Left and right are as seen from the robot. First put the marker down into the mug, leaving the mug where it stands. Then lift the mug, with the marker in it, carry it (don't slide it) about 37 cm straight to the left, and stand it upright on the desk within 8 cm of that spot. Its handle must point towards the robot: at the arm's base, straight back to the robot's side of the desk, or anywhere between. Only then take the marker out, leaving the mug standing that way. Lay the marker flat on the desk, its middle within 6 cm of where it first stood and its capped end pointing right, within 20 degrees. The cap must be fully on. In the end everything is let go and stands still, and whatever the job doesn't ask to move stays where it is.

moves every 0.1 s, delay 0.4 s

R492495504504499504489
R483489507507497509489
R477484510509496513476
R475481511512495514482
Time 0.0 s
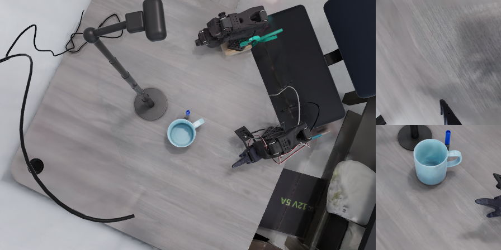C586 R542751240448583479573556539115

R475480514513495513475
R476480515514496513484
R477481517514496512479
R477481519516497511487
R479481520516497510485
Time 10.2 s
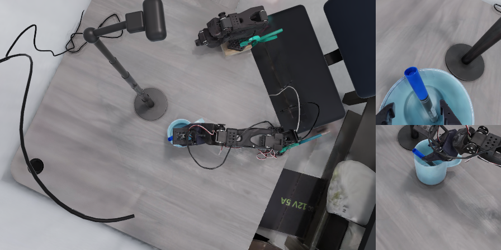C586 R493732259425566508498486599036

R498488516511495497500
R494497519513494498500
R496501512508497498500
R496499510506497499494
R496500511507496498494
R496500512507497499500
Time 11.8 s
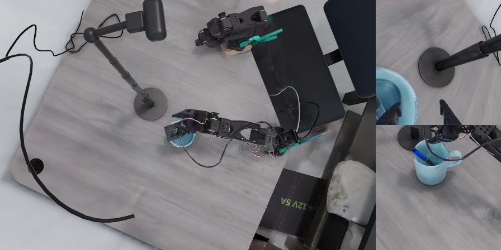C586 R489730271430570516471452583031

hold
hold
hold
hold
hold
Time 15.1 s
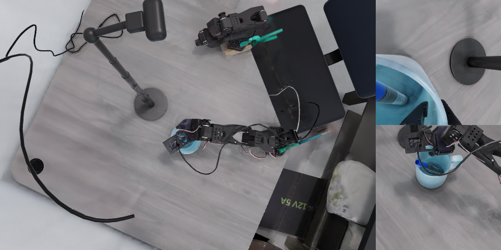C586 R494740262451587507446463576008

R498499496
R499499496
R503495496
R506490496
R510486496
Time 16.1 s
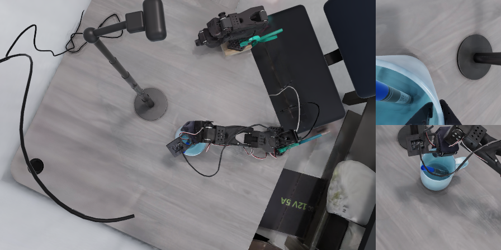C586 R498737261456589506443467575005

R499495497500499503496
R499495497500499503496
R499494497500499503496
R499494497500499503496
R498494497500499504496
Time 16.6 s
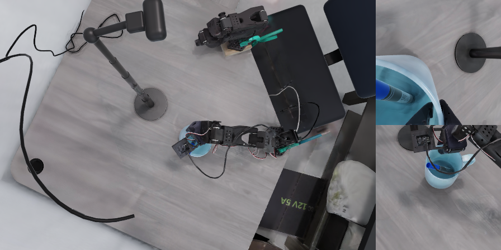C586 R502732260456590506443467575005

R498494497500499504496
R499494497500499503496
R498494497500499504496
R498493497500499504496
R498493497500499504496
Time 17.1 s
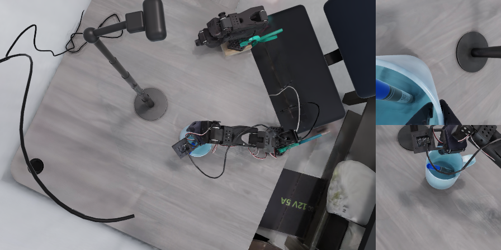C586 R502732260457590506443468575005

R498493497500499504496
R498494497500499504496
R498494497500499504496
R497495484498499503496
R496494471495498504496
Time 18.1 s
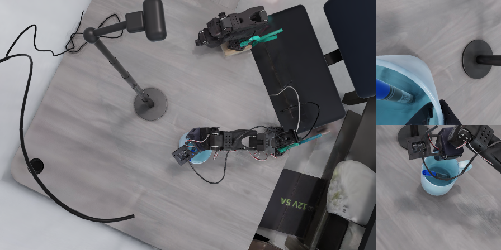C586 R501732251456590500441471576005

R504496468494498502497
R506496470494498501497
R509497467494498500497
R508496469494497501497
R509496471494499500497
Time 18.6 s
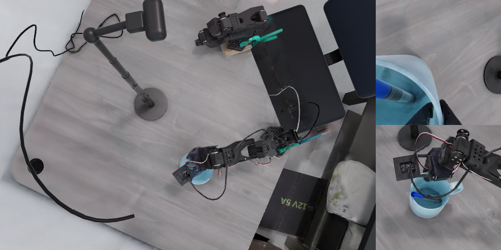C586 R503732235457590491439479576005

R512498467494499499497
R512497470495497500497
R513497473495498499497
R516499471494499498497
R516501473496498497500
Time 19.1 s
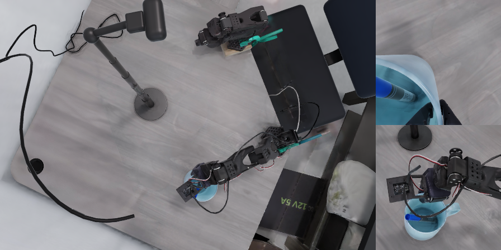C586 R507733222460590484438487578005

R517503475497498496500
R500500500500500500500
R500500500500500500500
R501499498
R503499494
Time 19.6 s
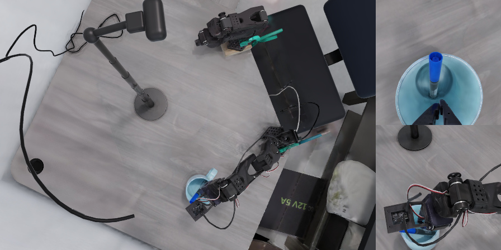C586 R514732209463590475436495577000

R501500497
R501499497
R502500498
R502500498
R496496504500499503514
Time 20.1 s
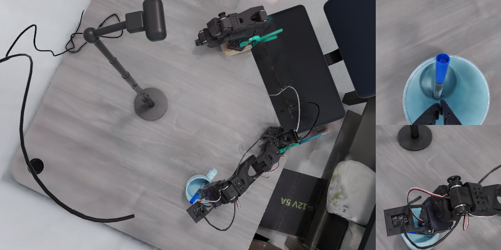C586 R514732208463590475437496577000

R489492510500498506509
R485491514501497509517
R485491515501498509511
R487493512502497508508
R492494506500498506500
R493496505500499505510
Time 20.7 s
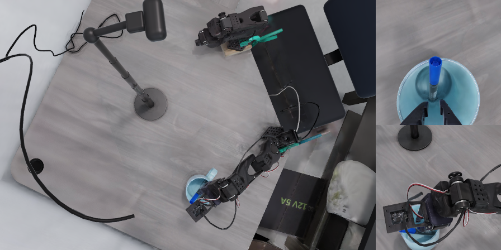C586 R512731210460588475435492576010

R492497506501499505510
R492497507501499505507
R494497505501499504500
R494497505501499504500
R494497505501499504500
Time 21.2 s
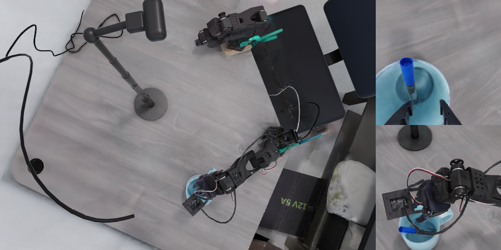C586 R507729216454586477433484572025

R494498505500499504500
R494497504500499505500
R497498502
R498498499
R498498499
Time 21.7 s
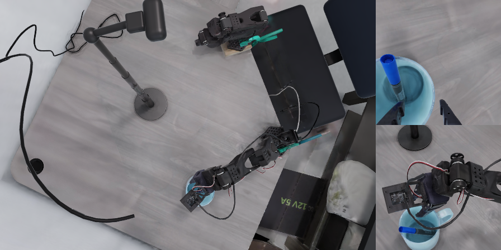C586 R504729219450584478432478570029

R499498499
R499498499
R498498499
R498497499
R499497499
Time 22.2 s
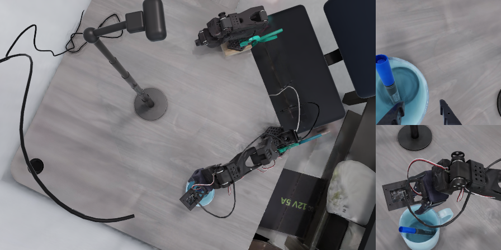C586 R504729220450584478432477570029

R499498499
R499498499
R499498499
R498497499
R498497499
R499498499
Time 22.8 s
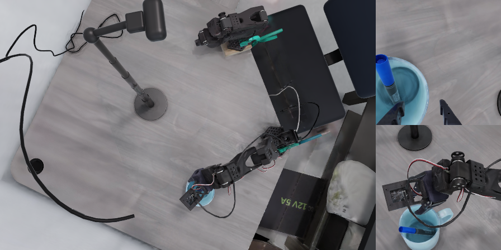C586 R504729220450584478432477570029

R499498499
hold
R499498499
R498507499501500498505
R497516499502500495505
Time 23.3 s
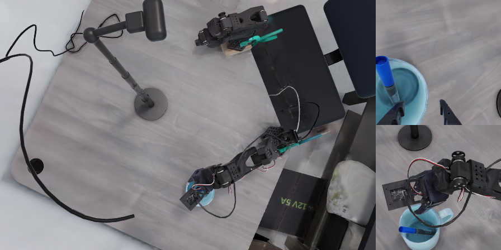C586 R504729220449583478432477570029

R497521499503501493506
R497522500503501493500
R498520500502501494500
R499517501502501495500
R498515501502500496500
R499514500502500496500
R499509499
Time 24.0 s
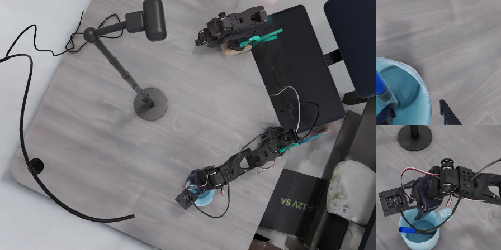C586 R502737220457588482431480569035

R498506500500501499500
R504502494500498499490
R507495486500494501490
R509494485500494500479
R510491486499494501484
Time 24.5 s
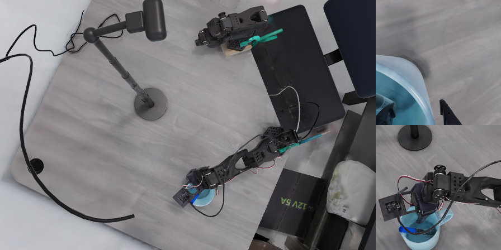C586 R503745220464592485429484569035

R508493490500496501485
R508495491500496500493
R506497494500497500491
R503499496500498500495
R502499496
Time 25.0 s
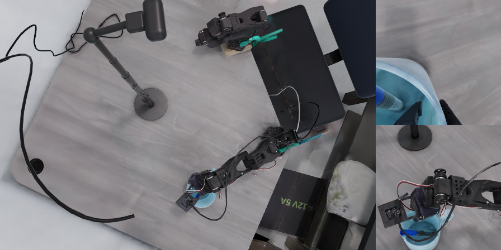C586 R505743217464592483426483565012

R502499496
R501499496
R505494498
R508488500
R511484502
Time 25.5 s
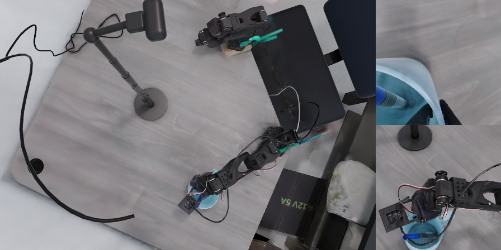C586 R506742216465592483425484564005

R511480502
R512478503498499502497
R512479503498499503497
R507486500498499503497
R502493498
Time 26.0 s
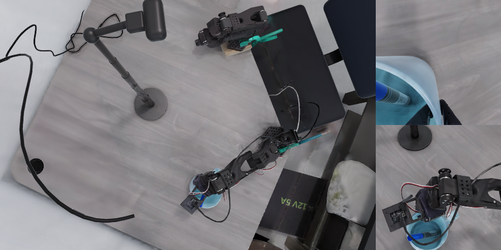C586 R510738217467593484424485563005

R501496497
R501496497
R501496497
R501496497
R501495497
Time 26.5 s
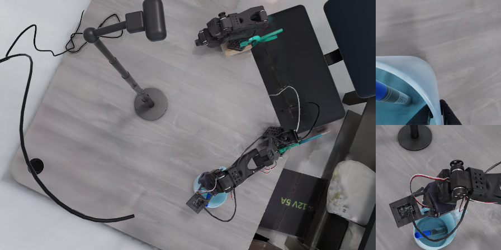C586 R512734219467593483424484563005

R501496497
R501496497
R501495497
R500495497
R500495497
R501495497
R501496497
R501496497
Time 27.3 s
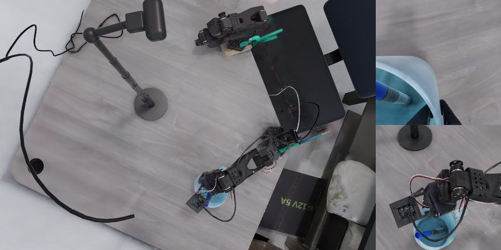C586 R513734219467593483424484563005

R500494497
R500493497498499503497
R500494497498499503497
R500495497
R500495497
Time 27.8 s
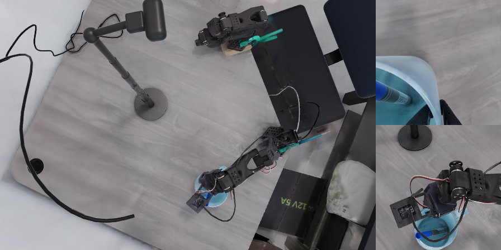C586 R513735219468593484424485563005

R504494487495503501497
R507493478492506500497
R512493471490507499497
R514494469489509498497
R517495467489509497497
R518497468489509496497
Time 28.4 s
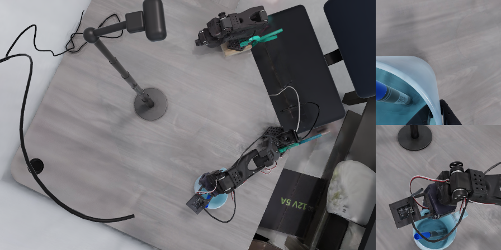C586 R514734215467592481427488567005

R518498471490509495497
R518500472491508495497
R512505478494505496497
R506511483497503497497
R500512489498502499497
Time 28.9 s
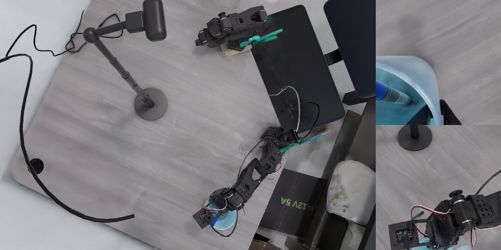C586 R521734202471592474440504580005

R498510491499500500497
R498510492
R498507492498499501497
R499505494
R500505495499500501497
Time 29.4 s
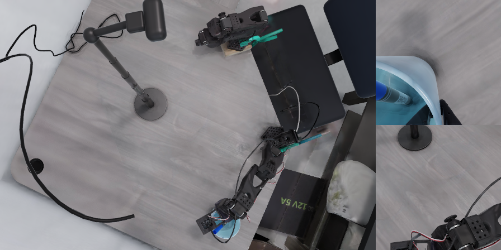C586 R525741195477594475447510584005

R501504496500499500521
R501502496500499500521
R502501496499499500517
R502498497
R502500497
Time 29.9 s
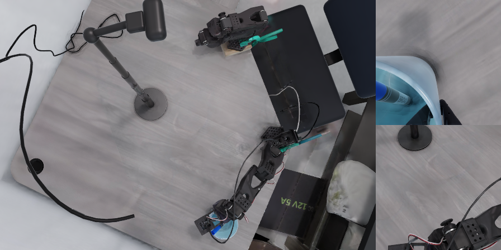C586 R524743193476593473447510584006

R502499497
R502498497
R501493496497500502500
R500487494495499503500
R500479494493499506500
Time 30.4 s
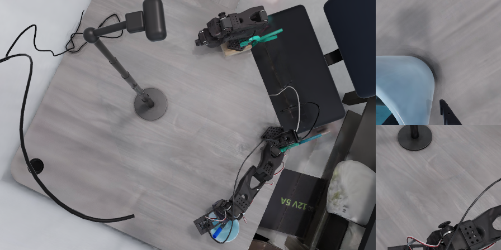C586 R524745193477594475447510584024

R501474495492499506500
R502470495491499507500
R503466494489498509500
R505475487490495510500
R506487483493493508500
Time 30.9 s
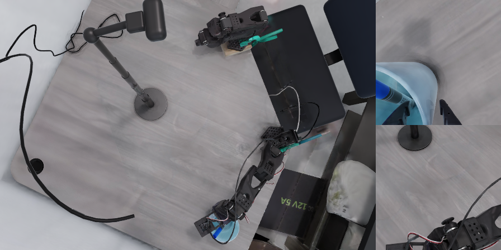C586 R523739192471590468447513584024

R506492483494493507500
R503493488495495505500
R504495490496495505500
R504494490496495505500
R504495489496495505500
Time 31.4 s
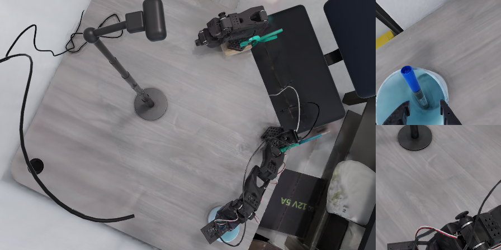C586 R524728188463581455440516579024

R503494490496495505500
R504495490496495505500
R504495490496495505500
R503496492497497503500
R502497495498498502500
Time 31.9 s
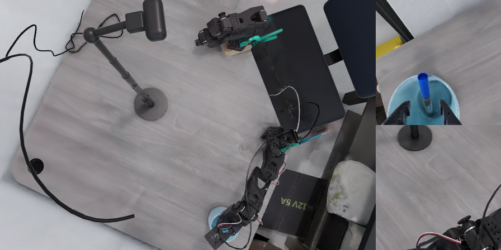C586 R525726184461576448433515573024

R502497496
R502498496
R502498496
R502498496
R502498496
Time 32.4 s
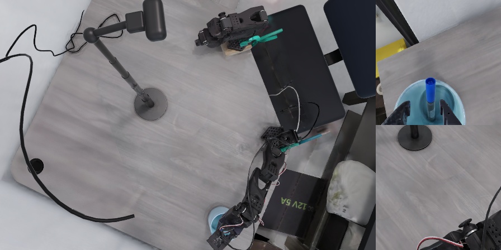C586 R525725182460574446430514570024

R502499498
R502499498
R502499498
R502498498
R502498498
R502498498
R502499498
R502499498
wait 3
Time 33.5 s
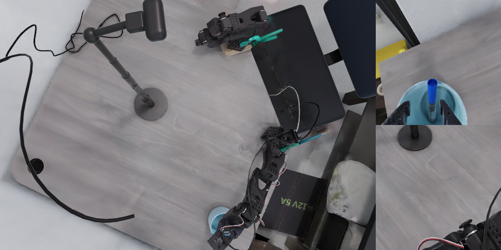C586 R526725182460573445430514570024

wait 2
R501507499501502497500
R502515498503503493500
R502521498504503493500
R501524497504503494500
R500521497502502496500
R499518498502501498500
R499513499502501498500
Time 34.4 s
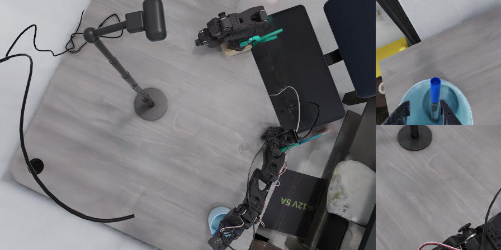C586 R527728181462575446431516571024

R499512498
R498509498
R499508499501501499500
R500505500501501499476
R500503500501501499476
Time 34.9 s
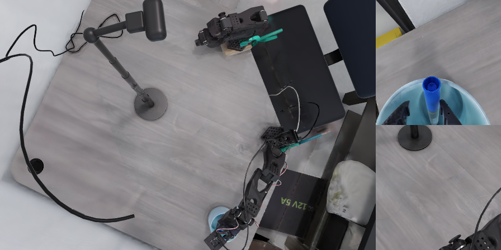C586 R526737179466580451433516572024

R500501500501501499486
R500502501501501499488
R501502502501500499488
R500501501501501499488
R496492507498505499490
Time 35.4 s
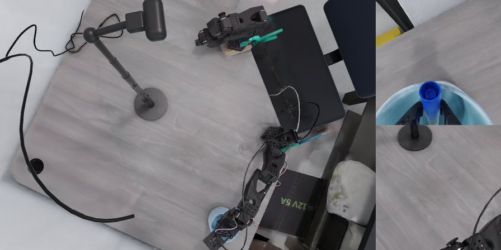C586 R526739178465579450433516572013

R491480512493509501490
R491468516489511502490
R491458517486512503490
R493455517485512503490
R493455517484512503490
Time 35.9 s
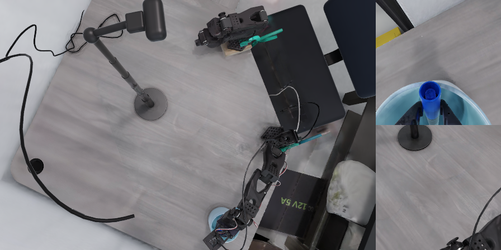C586 R526738179465579450435518574013

R493455517484511503490
R494455518484511503490
R496471512490507502490
R498490506497503500490
R499500503
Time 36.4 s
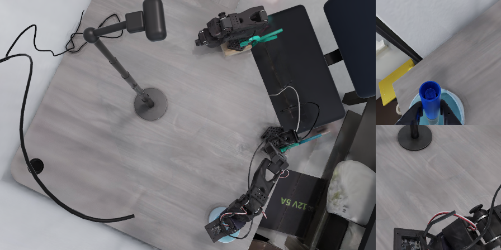C586 R523716186450561439447535578013

R498502503
R498502503
R498501503
R498501503
R498502503
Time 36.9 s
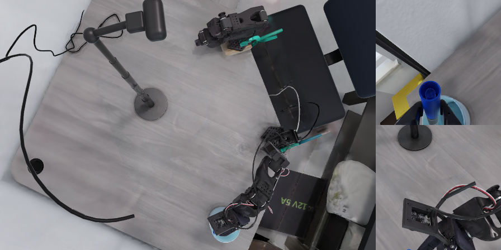C586 R522705189444551435451543576013

R498502503
R498502503
R498501503
R498501503
R498502503
R487501513500507498505
R476501524500513498500
R473501531500516497500
R476501530500515497500
R477501529499514497500
R479499530499514498500
R480501533499515497500
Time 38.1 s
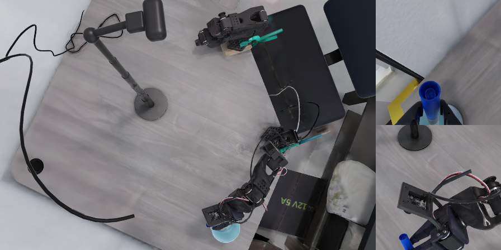C586 R516705195438551441460544580013

R481501532499515497500
R483500533499514498500
R485500535498515498500
R486501534498514498500
R488501534498514498500
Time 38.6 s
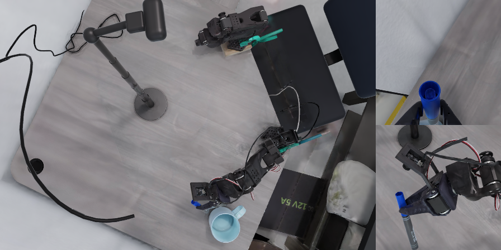C586 R504705211426552458483546587013

R490498537498515499500
R490498536498514499500
R492500536498514498500
R494500538498515498500
R495503536498514497500
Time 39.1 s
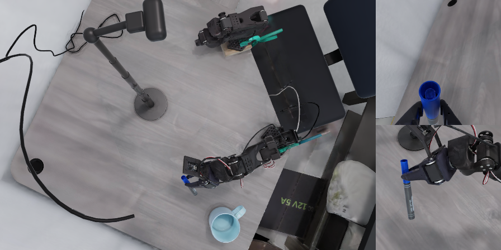C586 R498706226420554474504548588013

R498503536498514497500
R499503538498515497500
R500505536497515497500
R503506535497514496500
R504508538497515495500
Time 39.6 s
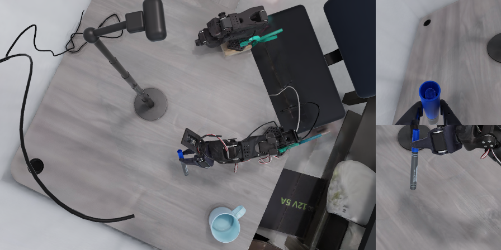C586 R494705243416553492524550583013

R505505535498514497500
R507510532497513495500
R508513534496514494500
R508511530497513495500
R509517525496511492500
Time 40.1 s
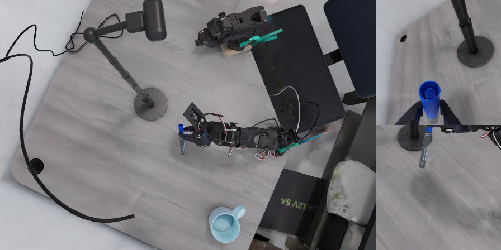C586 R494708263420558511547551572014

R510523526494512490500
R508519520495510491500
R506524512495506489500
R505533509494505486500
R506528508494505488500
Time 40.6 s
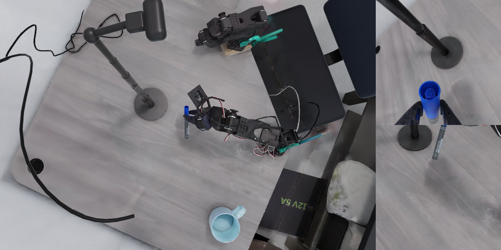C586 R498715275430568522565548559014

R505529505494504487500
R504534503493503485500
R504530502494503487500
R503525504495503489500
R502531504495503487500
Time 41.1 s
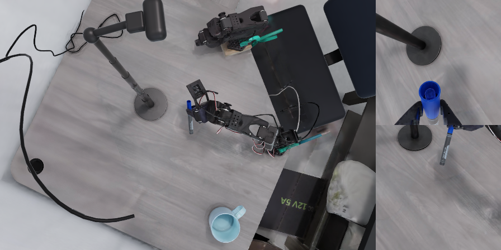C586 R499728280445581521577540549014

R503523504496503490500
R502515505497503495500
R501518507497504495500
R500521508498504495500
R500518509499504497500
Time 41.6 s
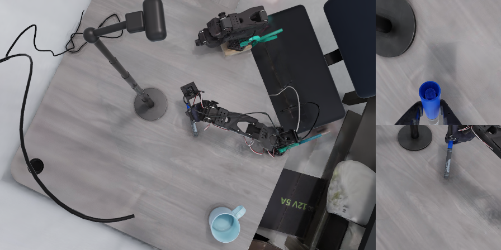C586 R500744280465593513586525545014

R500518507499503498500
R501521507499503497500
R501520505499503498500
R502521504499502497500
R503518503498502497500
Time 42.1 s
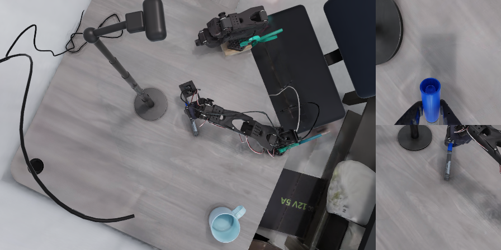C586 R499750282468594513588524542014

R503514503499502497500
R503509503499501498515
R503506503499502498515
R502502503499502499512
R502501503
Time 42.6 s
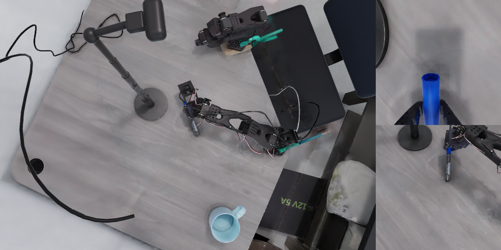C586 R498758283469594513588523541014

R501500503
R502501503
R503501503
R505493503500502500500
R506485504
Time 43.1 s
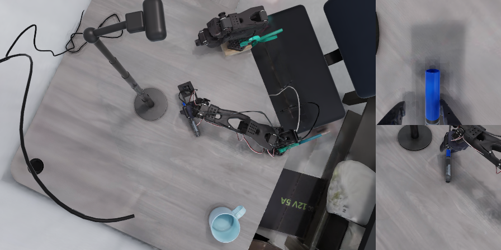C586 R498760284470595513589523541028

R505474505501503502500
R505466506501503504500
R504459507503503508500
R505458508504503509500
R504476505502503505500
